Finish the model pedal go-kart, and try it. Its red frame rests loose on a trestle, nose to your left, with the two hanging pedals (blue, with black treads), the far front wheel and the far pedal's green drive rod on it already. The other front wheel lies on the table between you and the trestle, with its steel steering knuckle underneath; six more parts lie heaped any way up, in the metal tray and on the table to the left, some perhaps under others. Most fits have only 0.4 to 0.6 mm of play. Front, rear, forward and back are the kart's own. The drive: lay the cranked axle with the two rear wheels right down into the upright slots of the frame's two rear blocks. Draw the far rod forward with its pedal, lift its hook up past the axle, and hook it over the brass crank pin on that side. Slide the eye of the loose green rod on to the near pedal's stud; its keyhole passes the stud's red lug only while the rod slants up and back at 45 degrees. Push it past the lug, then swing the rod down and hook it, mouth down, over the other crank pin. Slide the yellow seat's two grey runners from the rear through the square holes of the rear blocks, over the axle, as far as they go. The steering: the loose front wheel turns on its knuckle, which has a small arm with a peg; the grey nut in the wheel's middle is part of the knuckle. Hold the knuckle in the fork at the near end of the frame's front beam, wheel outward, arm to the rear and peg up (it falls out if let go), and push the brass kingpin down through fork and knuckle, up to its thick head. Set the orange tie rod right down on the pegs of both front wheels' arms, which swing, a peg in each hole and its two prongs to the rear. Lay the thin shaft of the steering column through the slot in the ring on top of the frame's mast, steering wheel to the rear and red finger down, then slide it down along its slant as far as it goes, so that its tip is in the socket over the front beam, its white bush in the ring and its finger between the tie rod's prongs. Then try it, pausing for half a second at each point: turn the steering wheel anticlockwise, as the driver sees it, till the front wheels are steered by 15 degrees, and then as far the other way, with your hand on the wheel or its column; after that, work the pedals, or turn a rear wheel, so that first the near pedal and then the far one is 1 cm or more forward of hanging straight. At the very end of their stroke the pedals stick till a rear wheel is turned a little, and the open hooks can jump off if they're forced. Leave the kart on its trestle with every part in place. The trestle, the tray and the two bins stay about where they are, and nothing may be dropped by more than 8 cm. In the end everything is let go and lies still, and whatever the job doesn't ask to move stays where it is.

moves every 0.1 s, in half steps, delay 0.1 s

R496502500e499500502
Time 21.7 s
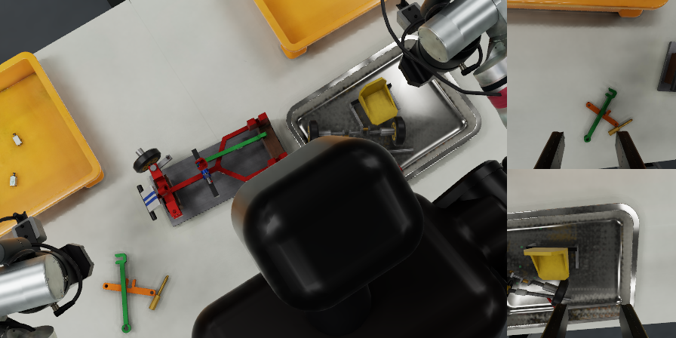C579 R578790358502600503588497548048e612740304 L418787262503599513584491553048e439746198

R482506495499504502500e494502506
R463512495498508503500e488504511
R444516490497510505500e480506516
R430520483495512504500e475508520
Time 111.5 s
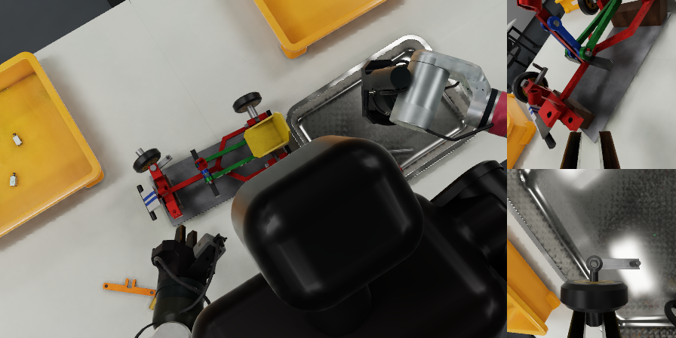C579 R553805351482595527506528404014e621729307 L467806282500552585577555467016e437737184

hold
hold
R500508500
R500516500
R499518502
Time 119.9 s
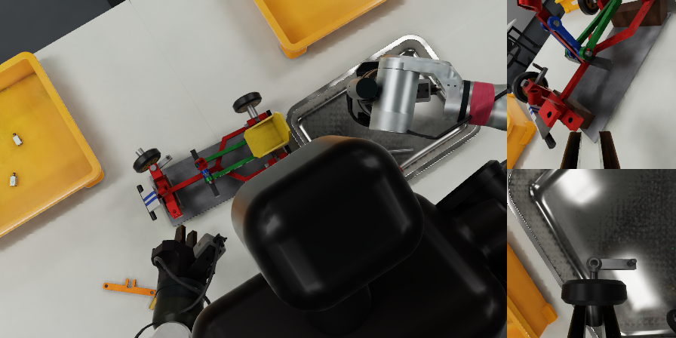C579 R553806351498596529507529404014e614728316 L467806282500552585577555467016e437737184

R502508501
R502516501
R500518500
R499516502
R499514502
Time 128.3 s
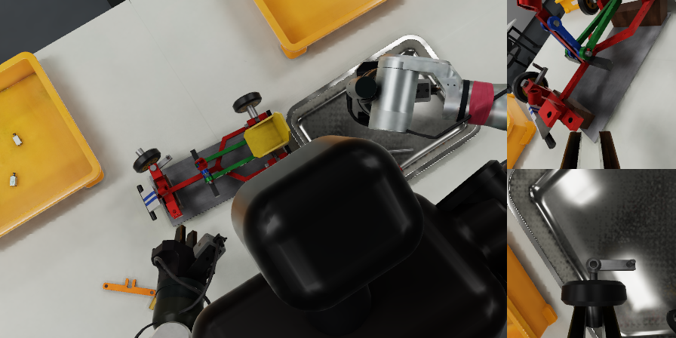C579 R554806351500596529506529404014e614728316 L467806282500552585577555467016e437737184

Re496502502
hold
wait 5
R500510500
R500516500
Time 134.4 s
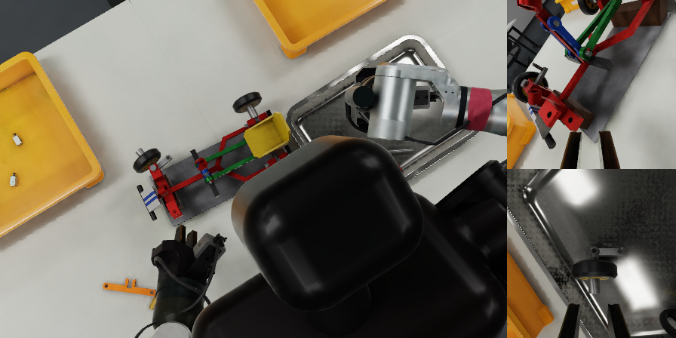C579 R553807348500596528506528404026e614729315 L467806282500552585577555467016e437737184

Re502498501
hold
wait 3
R500512504
R500522507
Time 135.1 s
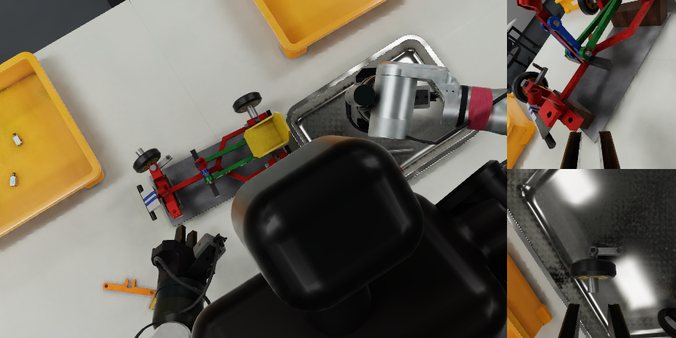C579 R553808349500596528506528404026e613730315 L467806282500552585577555467016e437737184

R497528508
R496524507
R497524508
R497524508
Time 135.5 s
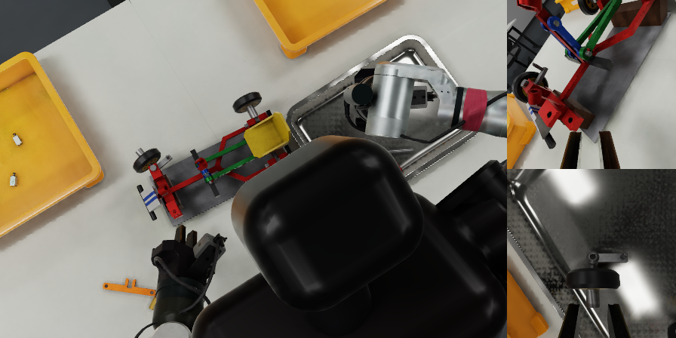C579 R553813350500596528506528404026e612732315 L467806282500552585577555467016e437737184

R498522506
R497514505
R498510503
R496504502501500503474
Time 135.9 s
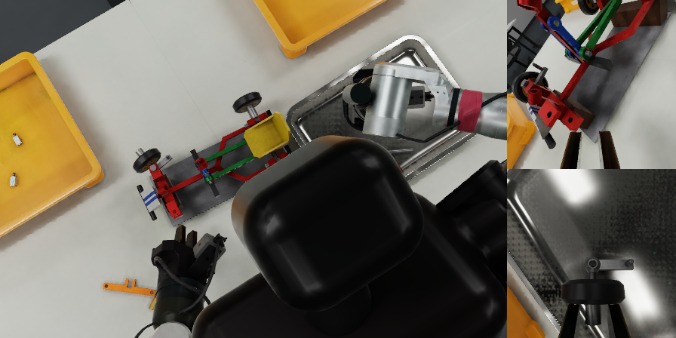C579 R553816351500596528506528404026e611733314 L467806282500552585577555467016e437737184

R497502501501500503474
R500500500502500501487
R500500500500500500487
R501500498500500500487
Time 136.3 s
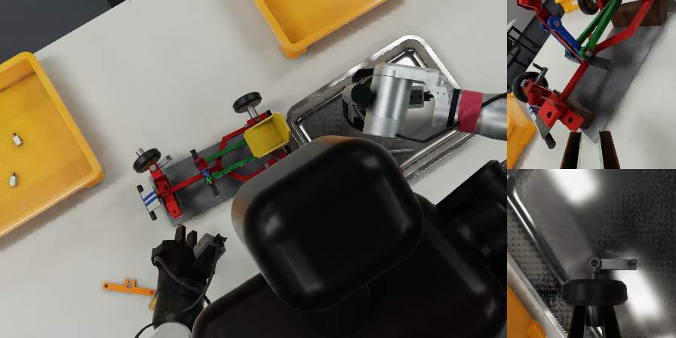C579 R553816351499596529506529404014e611733314 L467806282500552585577555467016e437737184

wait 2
R500488500
R500476500
R501476503
R502476501
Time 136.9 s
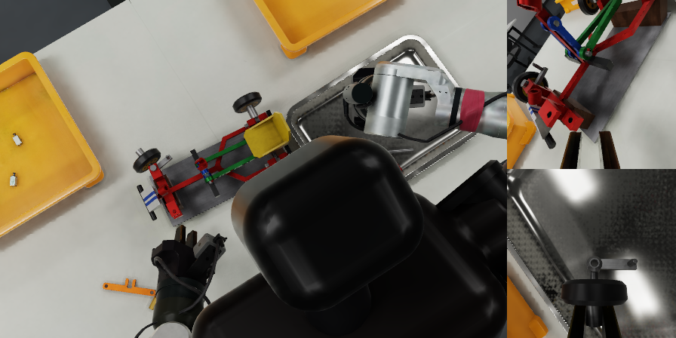C579 R553813351498596528506529404014e612732315 L467806282500552585577555467016e437737184

R500472500
R499470502
R501470503
R501474503
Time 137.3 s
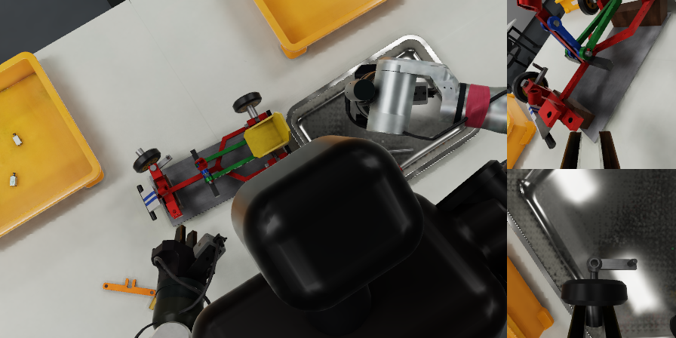C579 R553808351498596528506528404014e613729316 L467806282500552585577555467016e437737184

R502486501
R500496500
hold
hold
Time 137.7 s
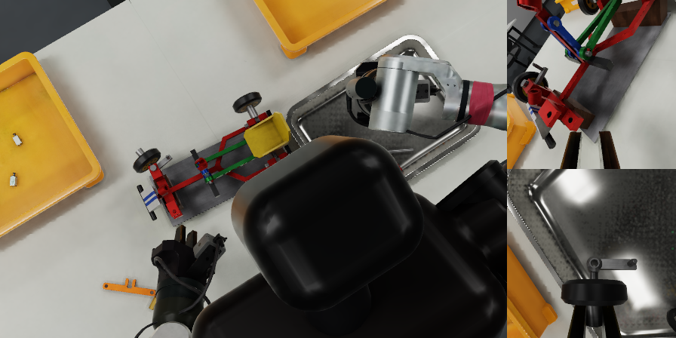C579 R553806351499596528506528404014e614729316 L467806282500552585577555467016e437737184

hold
R499508502
R499514502
R499518502
R499516502
R497514501
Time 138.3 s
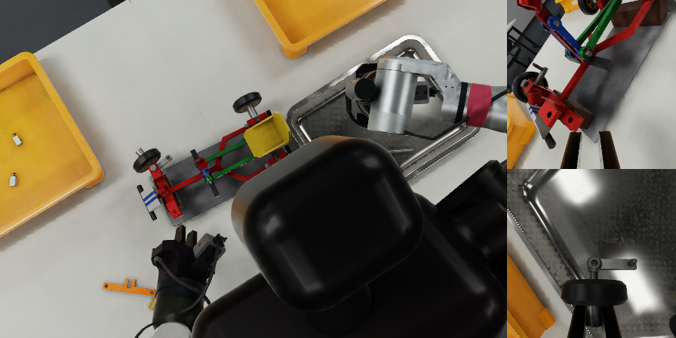C579 R553809351499596528506528404014e613730316 L467806282500552585577555467016e437737184

R497512501
R497512501
R499510502500498500490
R499510502
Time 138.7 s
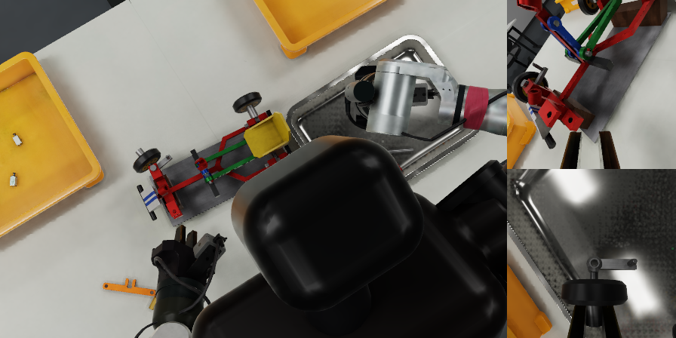C579 R553812351499596528506528404014e613731315 L467806282500552585577555467016e437737184

R498508503
R496508502
R496506502
R497506501
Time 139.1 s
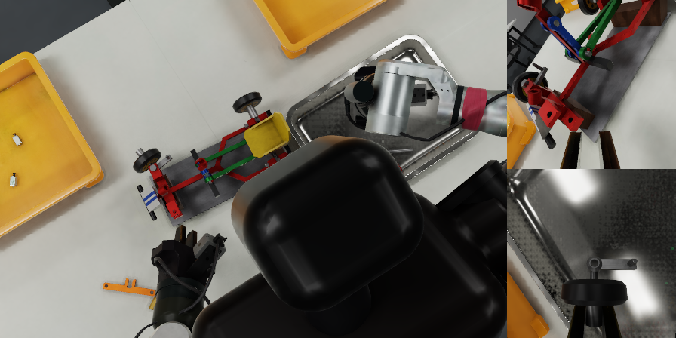C579 R553813351499596528506528404014e612732315 L467806282500552585577555467016e437737184

R499504502
R499504502
R499506502
R497506501
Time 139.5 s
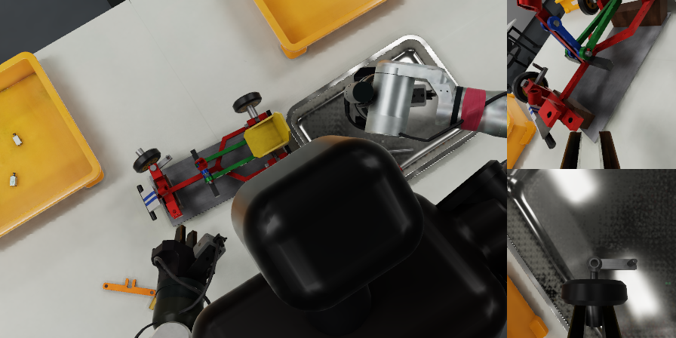C579 R553814351499596528506528404014e612732315 L467806282500552585577555467016e437737184

R497504501
R496504502
R498504503
R499504502
